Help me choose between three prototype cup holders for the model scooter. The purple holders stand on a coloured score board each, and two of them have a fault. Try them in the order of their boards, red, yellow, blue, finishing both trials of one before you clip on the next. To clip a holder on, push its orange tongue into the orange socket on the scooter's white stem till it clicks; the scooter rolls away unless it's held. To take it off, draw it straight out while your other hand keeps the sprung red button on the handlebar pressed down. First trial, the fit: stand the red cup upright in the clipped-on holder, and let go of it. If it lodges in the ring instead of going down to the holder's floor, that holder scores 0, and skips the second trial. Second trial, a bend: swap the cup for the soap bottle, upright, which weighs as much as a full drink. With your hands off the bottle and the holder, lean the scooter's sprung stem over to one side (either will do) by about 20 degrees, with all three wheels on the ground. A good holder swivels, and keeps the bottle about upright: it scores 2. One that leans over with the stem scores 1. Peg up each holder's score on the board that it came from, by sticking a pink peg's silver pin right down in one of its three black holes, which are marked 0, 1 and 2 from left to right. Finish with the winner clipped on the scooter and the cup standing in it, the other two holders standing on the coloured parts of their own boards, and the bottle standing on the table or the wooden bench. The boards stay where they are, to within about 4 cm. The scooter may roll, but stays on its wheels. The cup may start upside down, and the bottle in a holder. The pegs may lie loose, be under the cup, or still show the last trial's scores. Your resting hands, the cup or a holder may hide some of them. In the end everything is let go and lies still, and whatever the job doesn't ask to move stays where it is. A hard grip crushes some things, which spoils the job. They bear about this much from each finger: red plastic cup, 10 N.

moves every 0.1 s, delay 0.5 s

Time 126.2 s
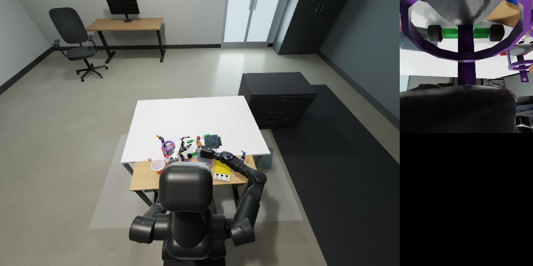C551 R501745411466559573409498459052e582721339 L482729415591519538475451584044e439761318

R507485479 L475494492
R519485476500502500506 L465496487500500504500
R530493478501504499506 L461501484499500509500
R525500487501503499500 L473502489499500507500
R528505490502505500500 L475503488499501510500
R533506491503506500500 L474506483498502515500
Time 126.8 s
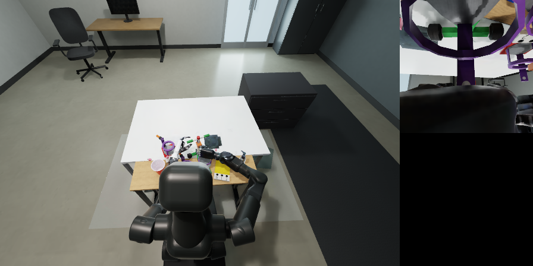C551 R501740406466558574409498459054e586720336 L478727413591519536477450584044e435762317

R527508491501505500500 L479504486499501512500e478499492
R530509492501506499500 L476505487499501513500e478498492
R533507491503506500500 L476506482498502515500
R526507492501505500500 L478503487499501512500
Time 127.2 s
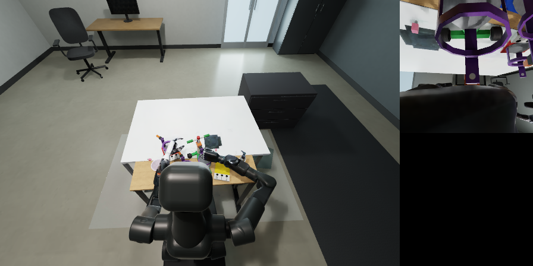C551 R509739402469556577407498463056e594719330 L469727409590528534484449584044e426762315

R530510492501506499500 L474503487499500513500
R533507490503506500500 L473506483499502516500
R527507492501505500500 L478504487499501512500e481495491
R529510491500506499500 L476505487499500513500e482494491
